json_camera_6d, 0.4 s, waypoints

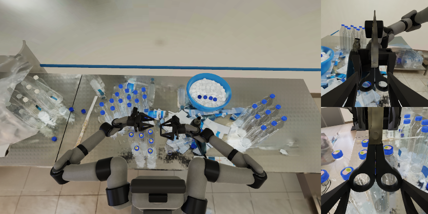R 12 132 1085, -97 8 21, 7 -79 61, 67. L -47 86 1038, 100 6 -6, -8 79 -61, 39. Camera 1229, 2 -51 -86
{"right": {"position": [0.012, 0.132, 1.085], "rotation": [-0.216, -0.614, -0.759, 0.072, -0.785, 0.615], "gripper": 0.067}, "left": {"position": [-0.047, 0.086, 1.038], "rotation": [-0.013, -0.611, -0.792, -0.083, 0.790, -0.608], "gripper": 0.039}}

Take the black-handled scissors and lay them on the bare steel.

{"right": {"position": [0.012, 0.131, 1.085], "rotation": [-0.218, -0.612, -0.760, 0.074, -0.787, 0.613], "gripper": 0.054}, "left": {"position": [-0.010, 0.085, 1.034], "rotation": [0.015, -0.605, -0.796, -0.098, 0.791, -0.604], "gripper": 0.040}}
